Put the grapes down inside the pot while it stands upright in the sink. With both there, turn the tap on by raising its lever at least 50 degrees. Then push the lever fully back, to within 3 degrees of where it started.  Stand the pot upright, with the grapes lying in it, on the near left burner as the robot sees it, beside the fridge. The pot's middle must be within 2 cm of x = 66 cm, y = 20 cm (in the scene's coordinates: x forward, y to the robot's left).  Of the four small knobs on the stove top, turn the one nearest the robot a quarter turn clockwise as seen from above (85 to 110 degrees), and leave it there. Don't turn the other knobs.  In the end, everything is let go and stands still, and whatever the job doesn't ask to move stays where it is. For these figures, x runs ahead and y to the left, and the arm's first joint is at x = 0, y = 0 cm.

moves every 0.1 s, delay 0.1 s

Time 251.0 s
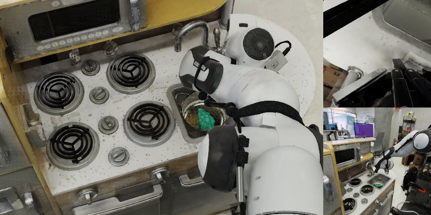C559 R541798473492585552426530439000e538689341

R497483494
R498483494
R500484492
R501485491
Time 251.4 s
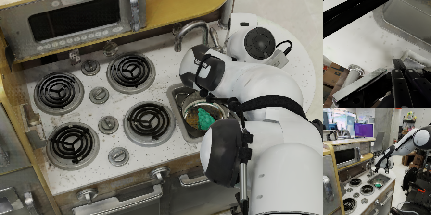C559 R541796473492585552426530440000e538685342

R503486490
R506487488
R508485485
R511484480
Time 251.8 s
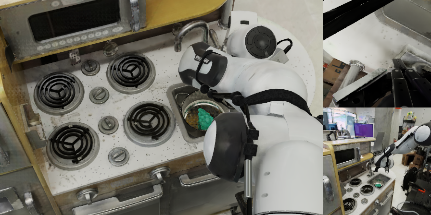C559 R540793473490584554426530440000e539681342

R507482467497497498529
R504482457494496497529
R503485458493496497527
R500487457492495496518
